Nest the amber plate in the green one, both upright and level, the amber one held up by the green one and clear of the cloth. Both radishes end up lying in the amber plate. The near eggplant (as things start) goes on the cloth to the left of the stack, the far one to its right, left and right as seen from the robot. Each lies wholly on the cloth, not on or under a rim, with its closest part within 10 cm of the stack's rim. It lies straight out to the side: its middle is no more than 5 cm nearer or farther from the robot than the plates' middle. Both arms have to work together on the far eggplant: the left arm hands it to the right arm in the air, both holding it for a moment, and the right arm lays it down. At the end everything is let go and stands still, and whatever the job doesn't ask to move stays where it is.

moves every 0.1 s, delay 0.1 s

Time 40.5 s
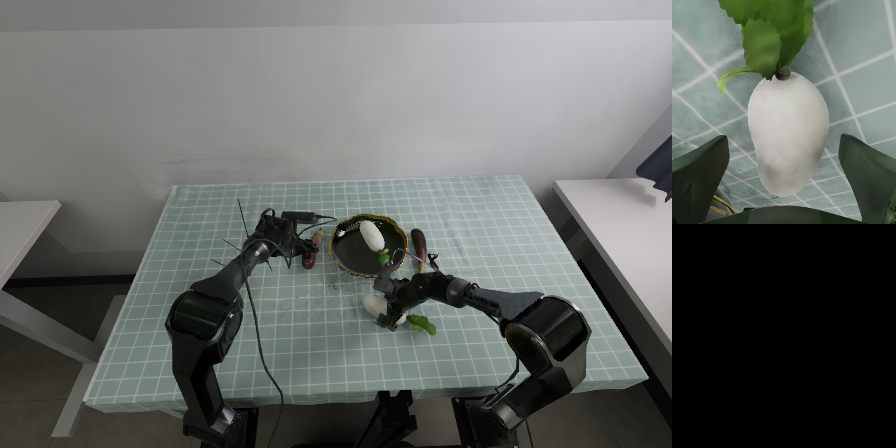C550 R535708340469593518455502411087 L471689375508593535401504510065

R502508494497500499460 L487493481
R502508494497501499460 L494499489
R502508494497501499460 L499502493
R502508495497501499460 L500504495
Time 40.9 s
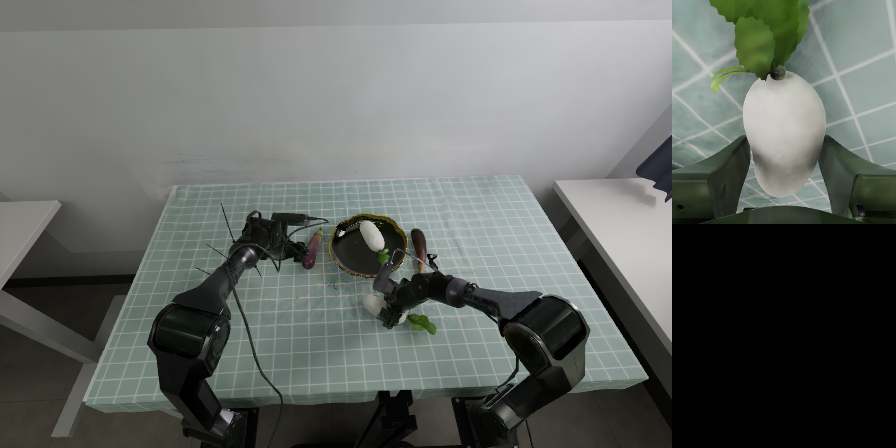C550 R535708340468593518456502410052 L467686370508593535401504510069

R502507495497500499460 L500504495
R502506495497500499460 L500503495
R502506495497500499460 L500503496
R503493495497504500490 L500502497
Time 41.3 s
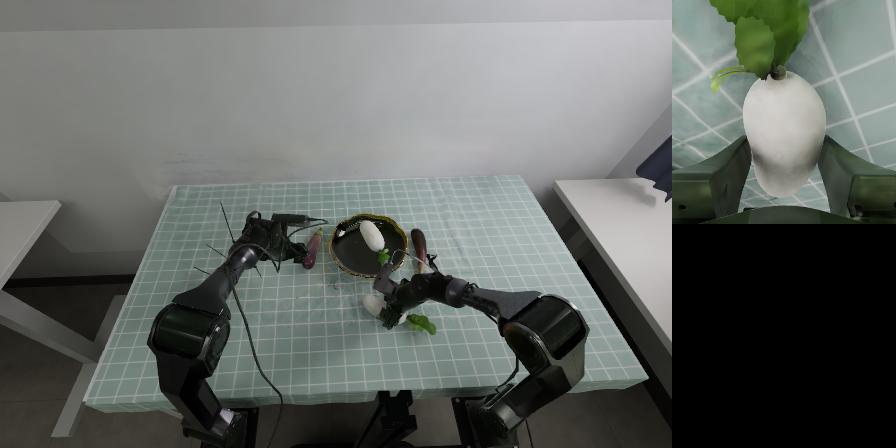C550 R535709340468593518455502410052 L467686370508594533401505511069

R504480495498507500490
R504468497498510500490
R502456502500511500490
R497452515502512500490
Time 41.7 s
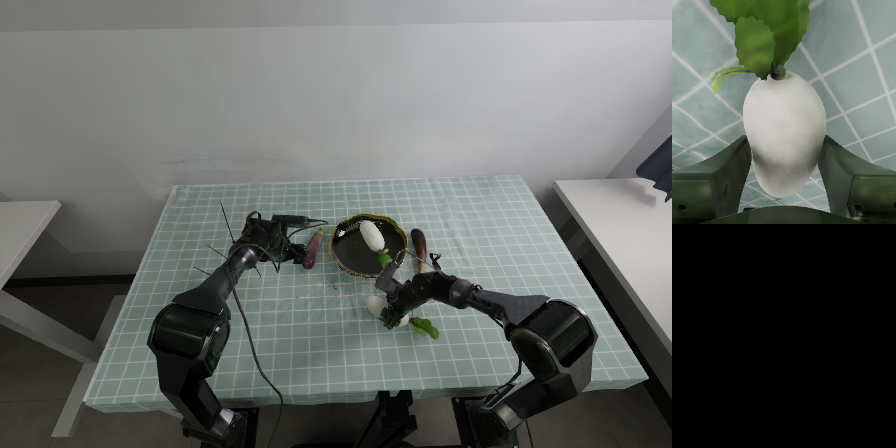C550 R537705338471594516448498415052 L467687369508594532401505511069

R493453524503513501490
R490462533503512501490
R488469538503511501490
R486480541502509500490
